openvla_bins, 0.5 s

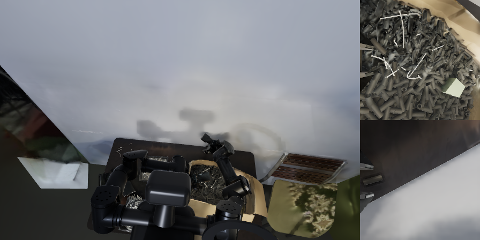R 201 222 1434, -34 23 91, 56 -73 39, 33. L 127 411 1223, 46 37 81, 11 88 -47, 31. Camera 1357, 3 -57 -82

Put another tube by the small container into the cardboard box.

126 129 133 128 128 128 78 128 130 129 128 129 129 0
